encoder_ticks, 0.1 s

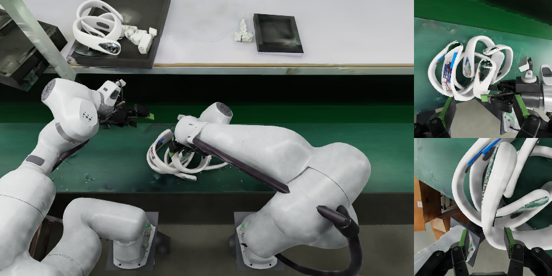R joints 44 -12 -3 -153 56 144 -21, 294 81 190, -12 55 -83, 25 -79 -56, 58. L joints -10 -47 14 -156 -25 121 7, 362 196 350, 22 -52 -83, 5 -84 54, 88. Camera -102 -48 1116, 46 0 -89, 0 -100 0
2550,1910,2015,308,2691,3692,1810,58,1934,1514,2211,268,1760,3424,2123,88

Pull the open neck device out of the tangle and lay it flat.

2561,1964,2021,339,2715,3715,1783,58,1934,1514,2211,268,1760,3424,2123,88
